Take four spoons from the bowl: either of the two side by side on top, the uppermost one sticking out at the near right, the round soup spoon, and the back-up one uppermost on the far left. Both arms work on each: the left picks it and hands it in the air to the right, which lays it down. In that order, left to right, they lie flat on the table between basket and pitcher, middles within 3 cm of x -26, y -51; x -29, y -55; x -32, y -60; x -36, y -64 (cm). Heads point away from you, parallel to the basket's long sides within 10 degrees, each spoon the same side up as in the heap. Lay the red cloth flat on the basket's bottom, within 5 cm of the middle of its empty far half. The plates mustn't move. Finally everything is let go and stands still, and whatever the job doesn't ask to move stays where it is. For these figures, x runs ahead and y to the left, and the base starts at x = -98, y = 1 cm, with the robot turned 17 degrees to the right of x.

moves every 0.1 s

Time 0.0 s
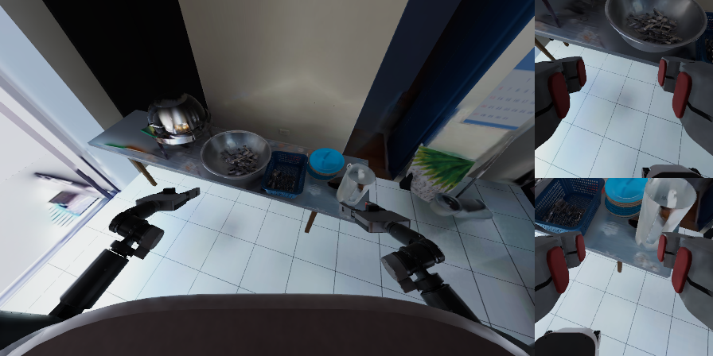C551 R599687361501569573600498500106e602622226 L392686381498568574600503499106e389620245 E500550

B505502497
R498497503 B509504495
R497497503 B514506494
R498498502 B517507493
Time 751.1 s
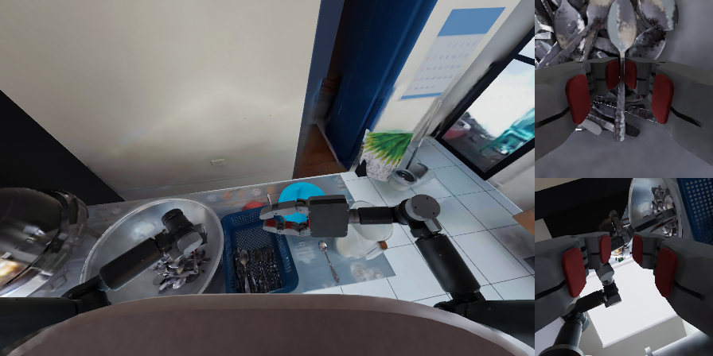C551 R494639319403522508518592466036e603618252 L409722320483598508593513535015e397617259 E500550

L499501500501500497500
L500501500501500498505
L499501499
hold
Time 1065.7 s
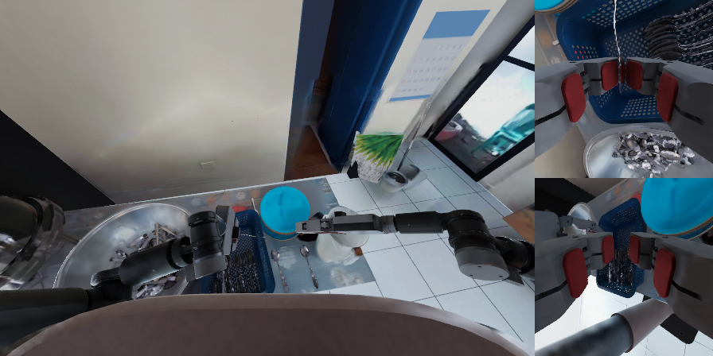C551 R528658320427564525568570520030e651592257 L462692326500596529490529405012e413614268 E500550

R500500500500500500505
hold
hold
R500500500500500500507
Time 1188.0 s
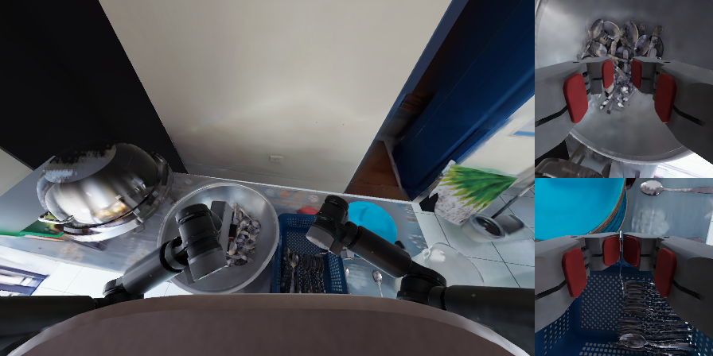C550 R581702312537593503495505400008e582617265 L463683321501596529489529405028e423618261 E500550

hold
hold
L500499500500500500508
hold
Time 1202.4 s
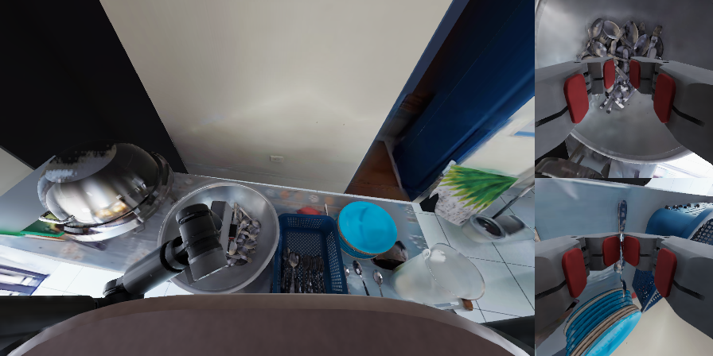C550 R598723266450576541417444503008e593625227 L463683321500596529490529405029e423618262 E500550

R501504499501501500500 L500500500500500500506
R501503499
R501504499501501501500
R501504499 L500500500500500500508
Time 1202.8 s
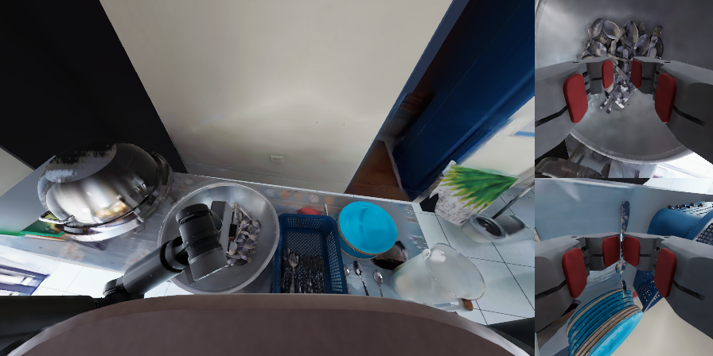C550 R599724266450575543418443503008e594625226 L463683321500596529490529405031e423618262 E500550

R501504499
R500503499
R501502499500500501500 L500499500500500500506
R501502500 L500500500500500500505
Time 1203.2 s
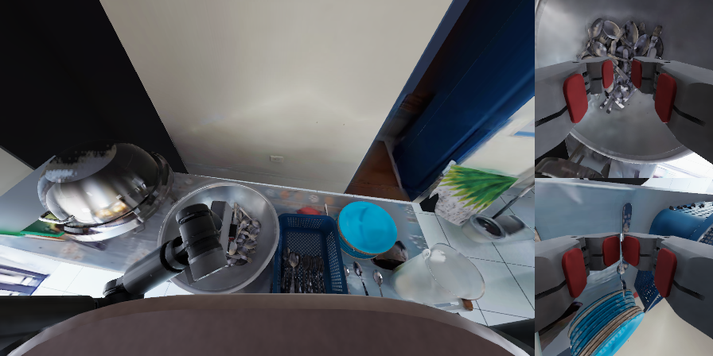C550 R599726266449574544418443503008e596625225 L463683321500596529490529405030e423618262 E500550

R501502500
R500502499501501500500
R501502499 L500499500500500500506
R501503499
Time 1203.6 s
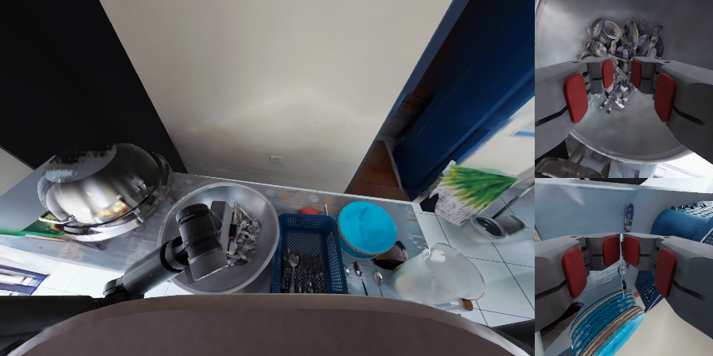C550 R599727266450574545418442503008e597625225 L463683321500596529490529405028e423618262 E500550

R500502500
R500502499500500501500
R501502499 L500500500500500500506
R501502499
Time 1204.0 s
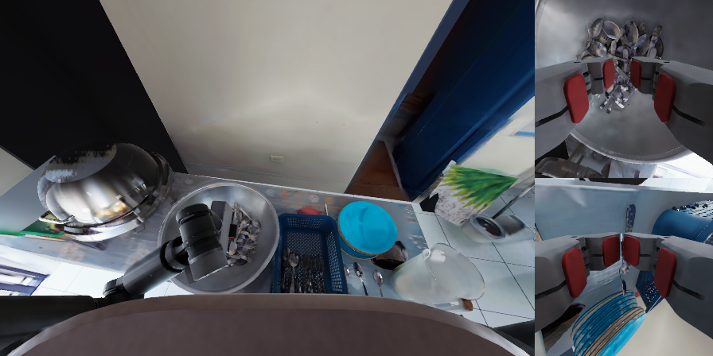C550 R599728266449574545419442503008e598625224 L463683321500596529490529405029e423618262 E500550

R500502499501501501500
R501502500 L500499500500500500508
hold
hold
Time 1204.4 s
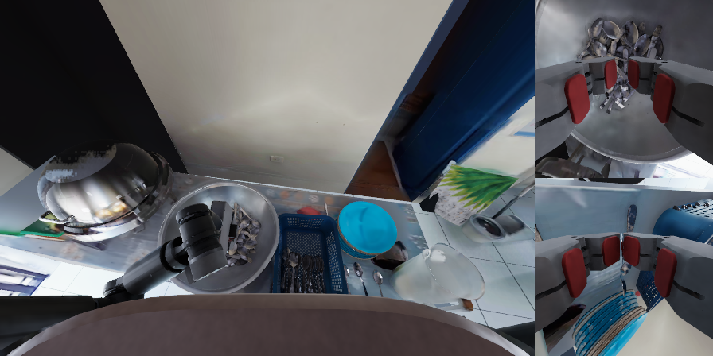C550 R599728266449573546419441504008e599625224 L463683321500596529490529405023e423618262 E500550

L500500500500500500505
L500500500500500500505
hold
hold
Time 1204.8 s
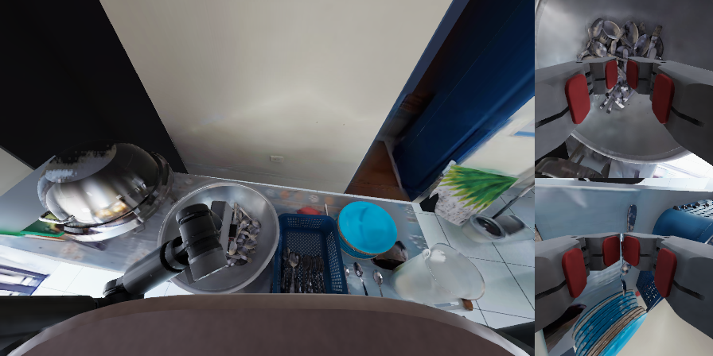C550 R599728266449573546419441503008e599625224 L463683321500596529490529405021e423618262 E500550

L500500500500500500508
hold
hold
L500500500500500500506
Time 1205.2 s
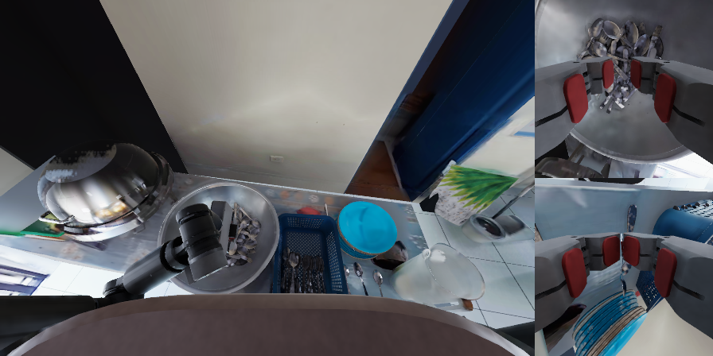C550 R599728266449573546419441503008e599625224 L463683321500596529490529405031e423618262 E500550

L500500500500500500505
hold
hold
L500500500500500500507
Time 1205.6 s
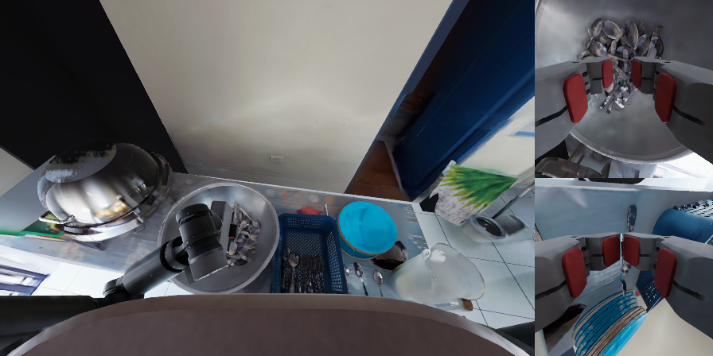C550 R599728266449573546419441503008e599625224 L463683321500596529490529405032e423618262 E500550

hold
hold
L500499500500500500508
hold
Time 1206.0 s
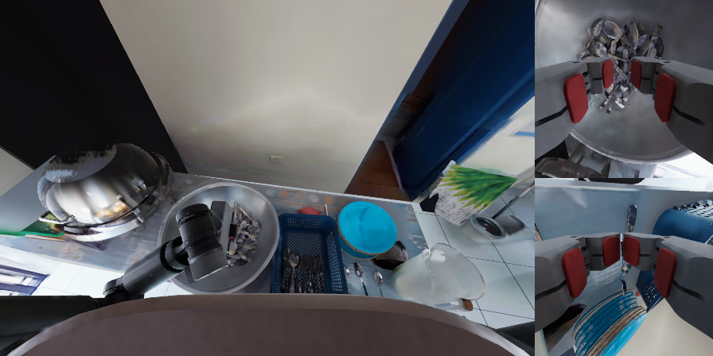C550 R599728266449573546419441503008e599625224 L463683321500596529490529405027e423618261 E500550

hold
hold
L500500500500500500506
hold
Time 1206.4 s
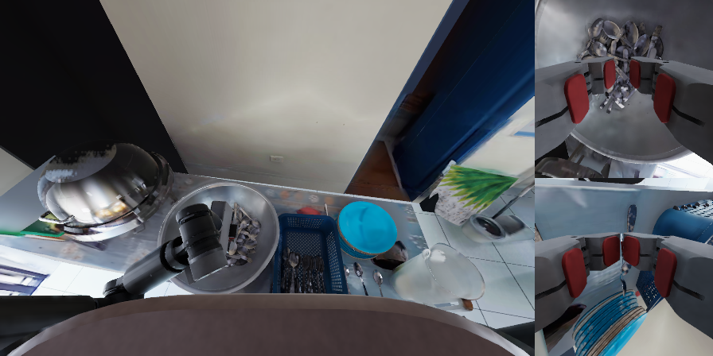C550 R599728266449573546419441503008e599625224 L463683321500596529490529405026e423618261 E500550

hold
L500500500500500500508
hold
hold
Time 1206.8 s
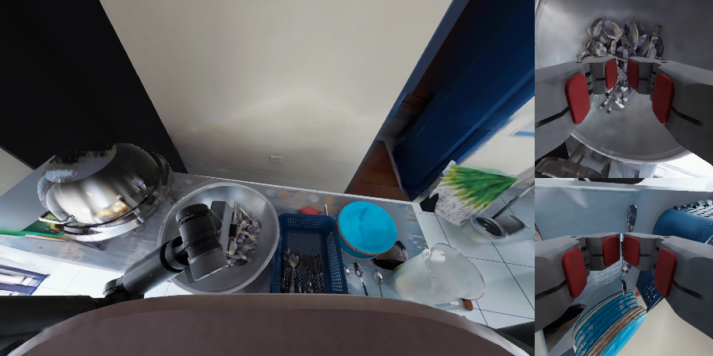C550 R599728266449573546419441503008e599625224 L463683321500596529490529405026e423618261 E500550

L500500500500500500506
hold
hold
L500500500500500500505
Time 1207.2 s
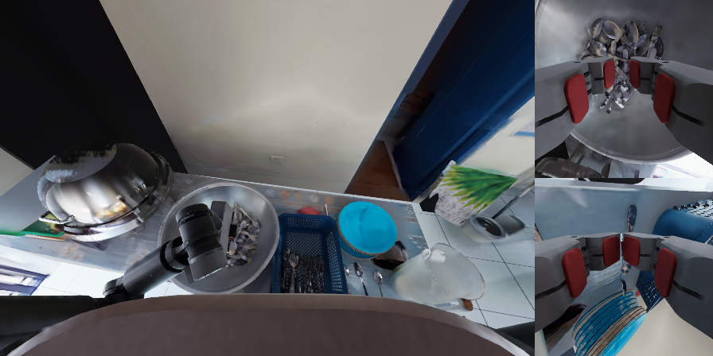C550 R599728266449573546419441503008e599625224 L463683321500596529490529405029e423618261 E500550

L500499500500500500505
hold
hold
L500500500500500500506
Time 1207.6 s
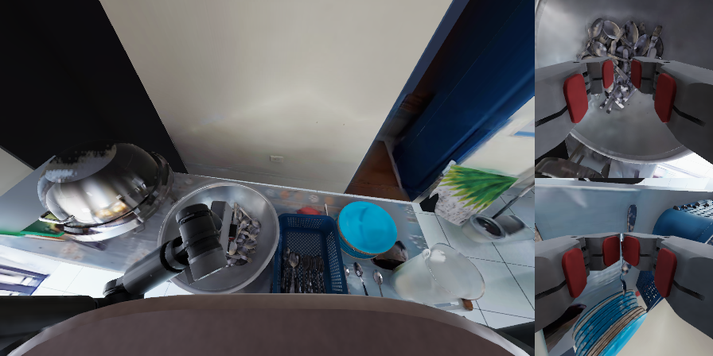C550 R599728266449573546419441503008e599625224 L463683321500596529490529405031e423618261 E500550

hold
hold
hold
L501500500500500500508
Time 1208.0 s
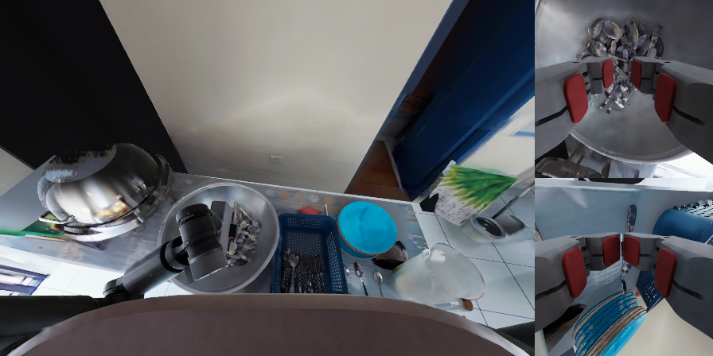C550 R599728266449573546419441503008e599625224 L463683321500596529490529405031e423618261 E500550

hold
hold
L500500500500500500506
hold
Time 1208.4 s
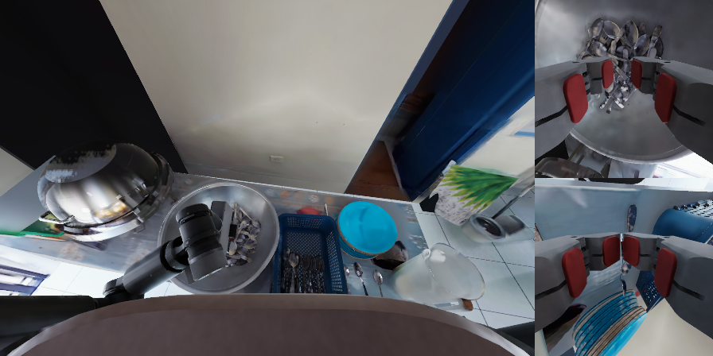C550 R599728266449573546419441503008e599625224 L463683321500596529490529405032e423618261 E500550

hold
hold
L500499500500500500506
hold
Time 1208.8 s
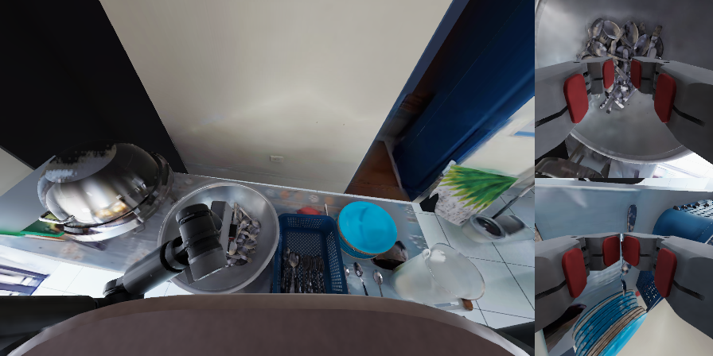C550 R599728266449573546419441503008e599625224 L463683321500596529490529405029e423618261 E500550

R500500500
R500501500 L500500500500500500505
R500502500
R501502500
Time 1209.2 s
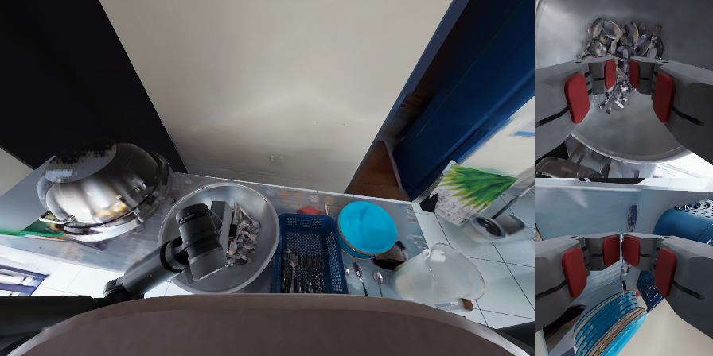C550 R600729266449573546419441503008e600625224 L463683321500596529490529405024e423618261 E500550

R501502500
R500503500 L500500500500500500507
R500502499
R501502499
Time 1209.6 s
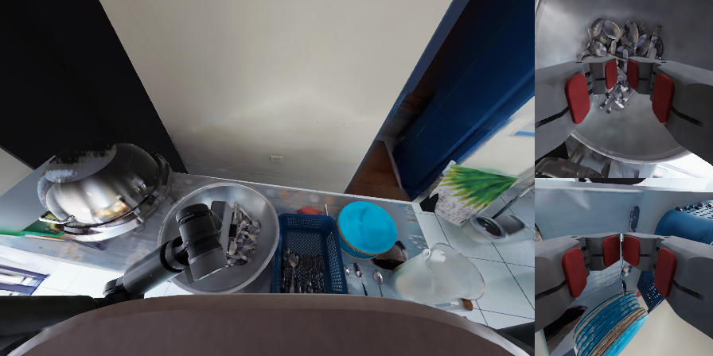C550 R600730266449573546419441503008e601625224 L463683321500596529490529405026e423618261 E500550

R501503500 L500500500500500500506
R500502500
R501502500
R501502500
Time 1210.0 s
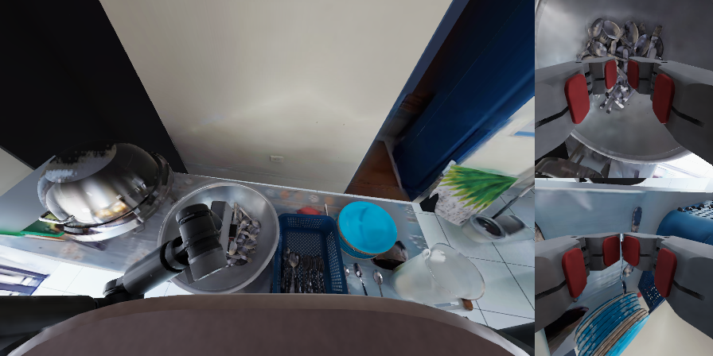C550 R600731266449573546419441503008e601625224 L463683321500596529490529405023e423618261 E500550

R500502500 L500499500500500500508
R500502500
R501502500
R501503499 L500500500500500500506
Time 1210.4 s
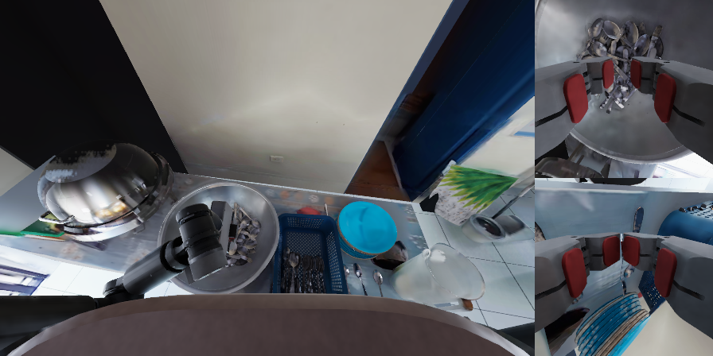C550 R600732266449573546419441503008e602625224 L463683321500596529490529405030e423618261 E500550

R501503499
R501502500
R501502500
R500502500 L500500500500500500507
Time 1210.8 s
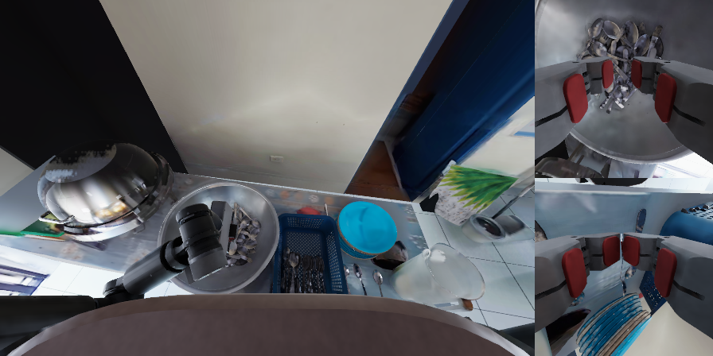C550 R601733265449573546419441503008e603625224 L463683321500596529490529405031e423618261 E500550

R500502500
R500502500
R501502500 L500500500500500500506
R500503500 L500500500500500500506
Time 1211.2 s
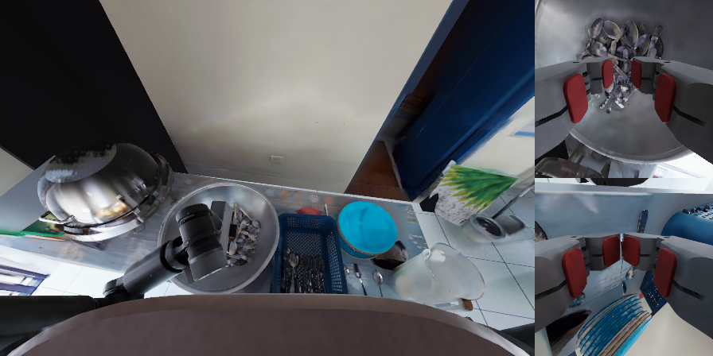C550 R601734265449573546419441503008e604625224 L463683321500596529490529405028e423618261 E500550

hold
R500501500
R501502500 L500500500500500500507
R500503500
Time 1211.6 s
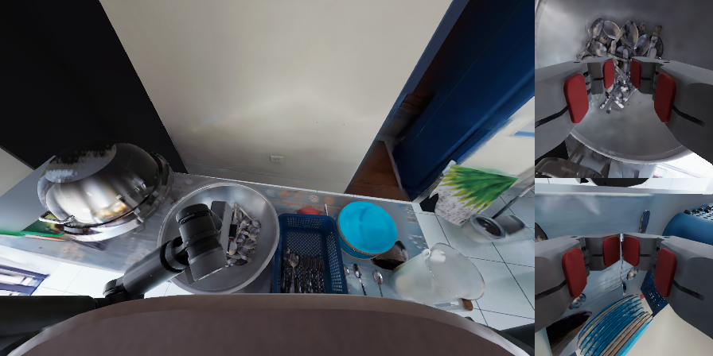C550 R601735265449573546419441503008e605625224 L463683321500596529490529405025e423618261 E500550

hold
R500501500 L500499500500500500508
R500502500
R500502499
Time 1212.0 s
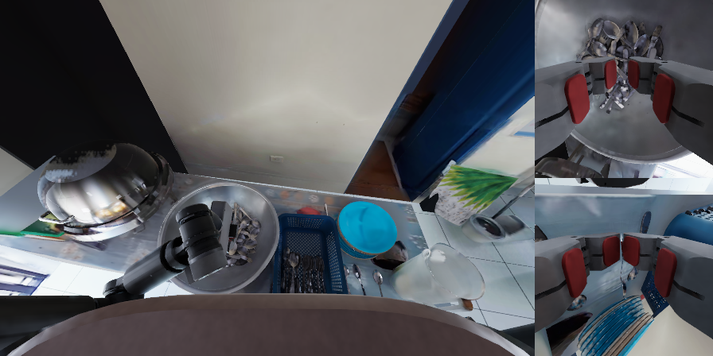C550 R601735265449573546419441503008e605625224 L463683321500596529490529405025e423618261 E500550

L500500500500500500505
R501502500 L500500500500500500505
R500502500
R500502500
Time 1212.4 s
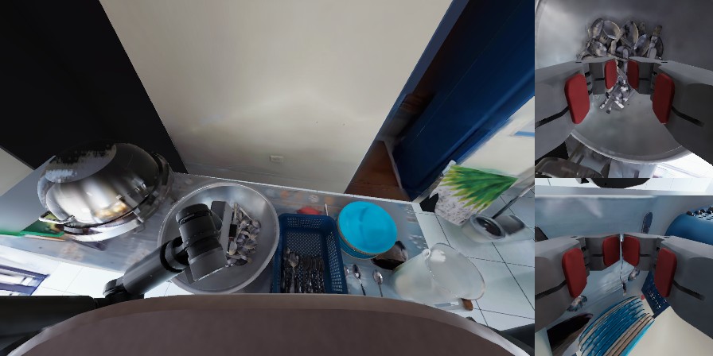C550 R601736265449573546419441503008e606625224 L463683321500596529490529405027e423618261 E500550

L500500500500500500507
hold
hold
R500499500 L500500500500500500505
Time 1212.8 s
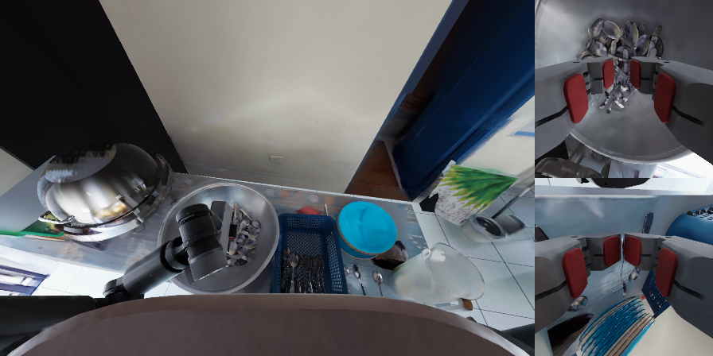C550 R601736265449573546419441503008e606625224 L463683321500596529490529405030e423618261 E500550

R500498500 L500500500500500500505
hold
hold
L500500500500500500507
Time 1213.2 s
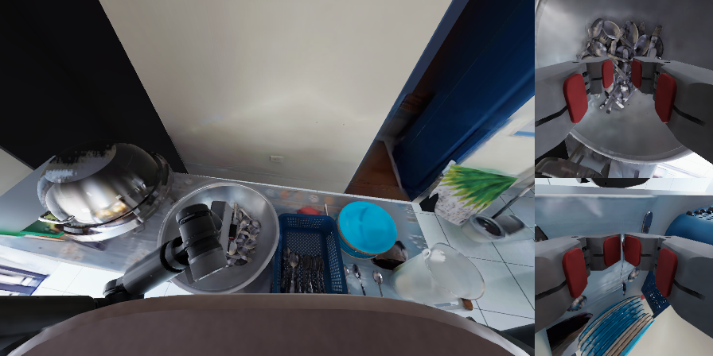C550 R601736265449573546419441503008e606625224 L463683321500596529490529405032e423618261 E500550

hold
hold
L500499500500500500505
L500499500500500500506
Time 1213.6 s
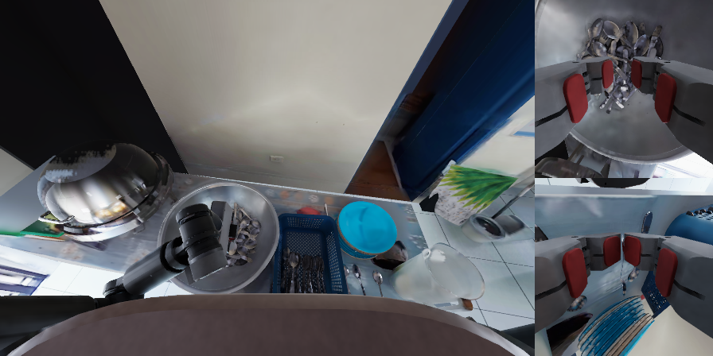C550 R601736265449573546419441503008e606625224 L463683321500596529490529405030e423618261 E500550

hold
hold
L500500500500500500507
hold
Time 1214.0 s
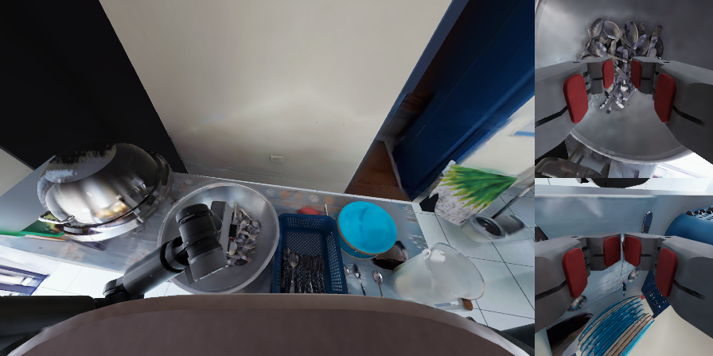C550 R601736265449573546419441503008e606625224 L463683321500596529490529405026e423618261 E500550

hold
L500500500500500500505
L500500500500500500506
hold
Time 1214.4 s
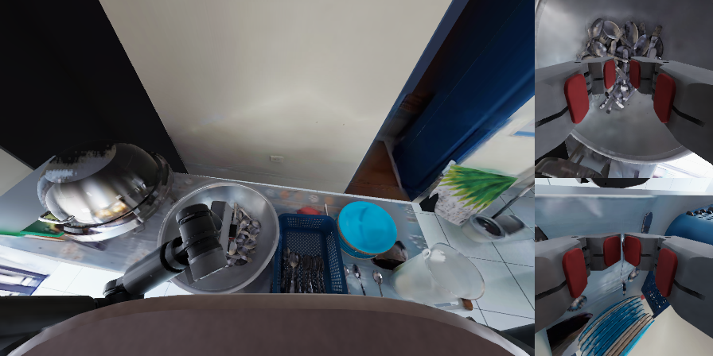C550 R601736265449573546419441503008e606625224 L463683321500596529490529405024e423618261 E500550

hold
L500500500500500500508
hold
hold
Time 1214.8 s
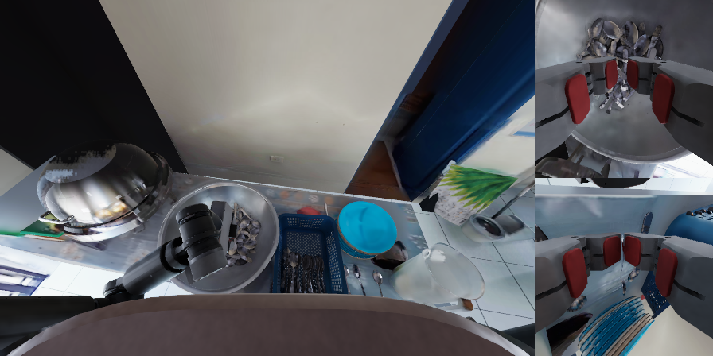C550 R601736265449573546419441503008e606625224 L463683321500596529490529405026e423618261 E500550

L500500500500500500507
hold
hold
L500499500500500500506
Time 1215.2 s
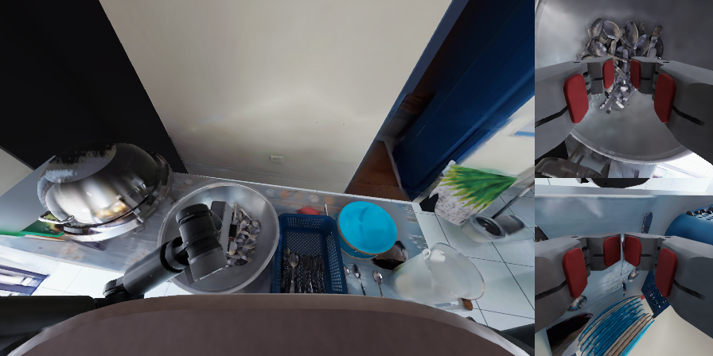C550 R601736265449573546419441503008e606625224 L463683321500596529490529405030e423618261 E500550

L500499500500500500505
hold
hold
L500500500500501500508
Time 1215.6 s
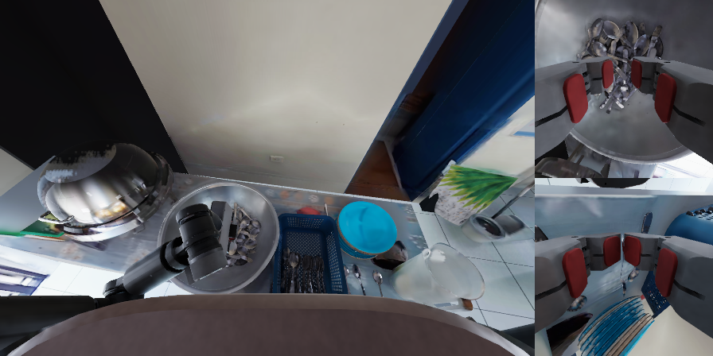C550 R601736265449573546419441503008e606625224 L463683321500596529490529405031e423618261 E500550

hold
hold
L500500500500500500506
hold
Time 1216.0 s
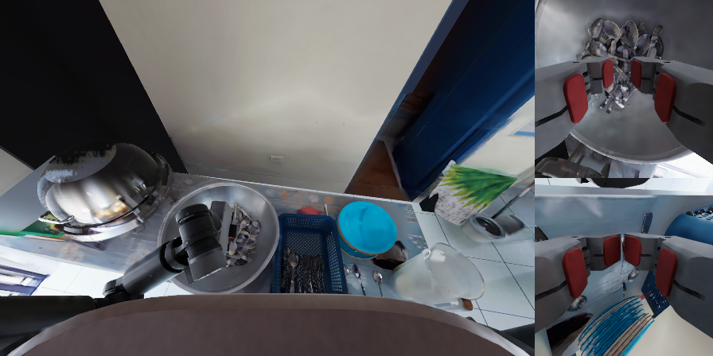C550 R601736265449573546419441503008e606625224 L463683321500596529490529405031e423618261 E500550

hold
hold
L500500500500500500506
hold
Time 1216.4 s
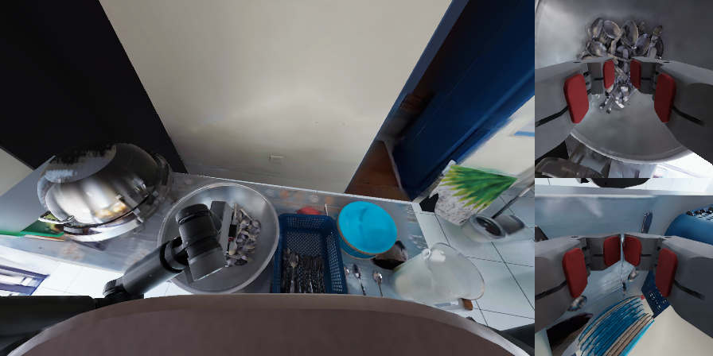C550 R601736265449573546419441503008e606625224 L463683321500596529490529405025e423618261 E500550

hold
L500500500500500500508
hold
hold
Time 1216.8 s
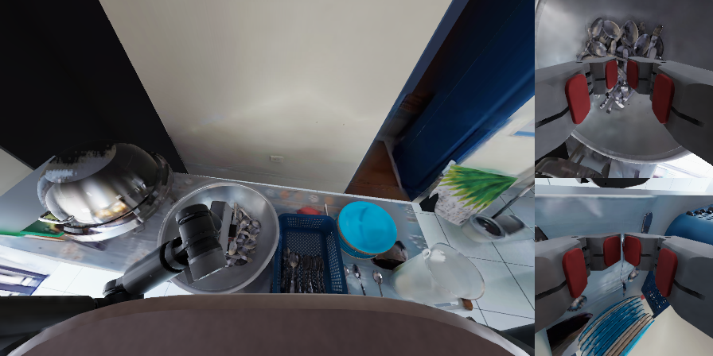C550 R601736265449573546419441503008e606625224 L463683321500596529490529405026e423618261 E500550

L500499500500500500506
hold
hold
hold
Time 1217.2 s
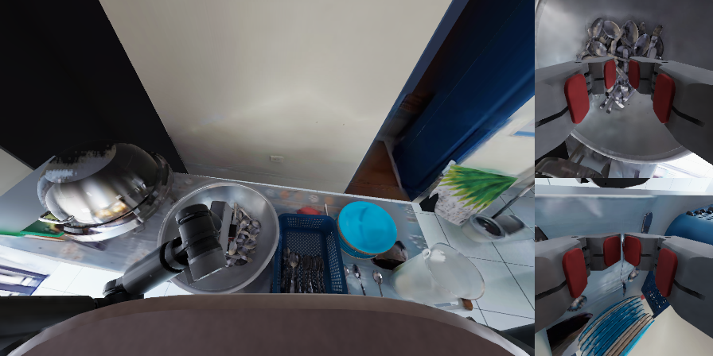C550 R601736265449573546419441503008e606625224 L463683321500596529490529405024e423618261 E500550

L500500500500500500506
hold
hold
L500500500500500500506
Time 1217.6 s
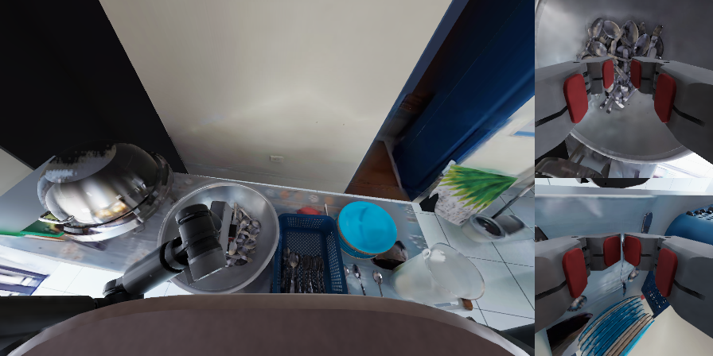C550 R601736265449573546419441503008e606625224 L463683321500596529490529405031e423618261 E500550

hold
hold
hold
L500500500500500500506
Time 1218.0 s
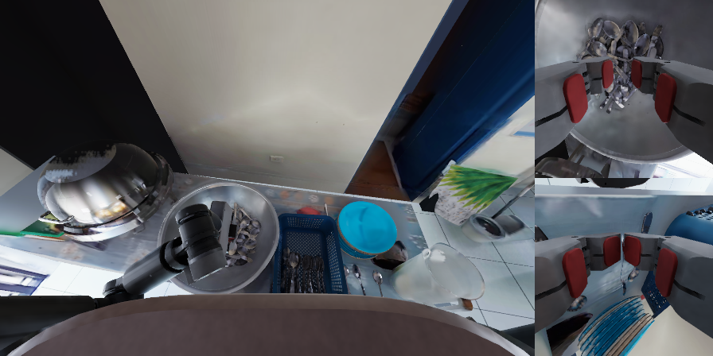C550 R601736265449573546419441503008e606625224 L463683321500596529490529405032e423618261 E500550

hold
hold
L500499500500500500506
hold
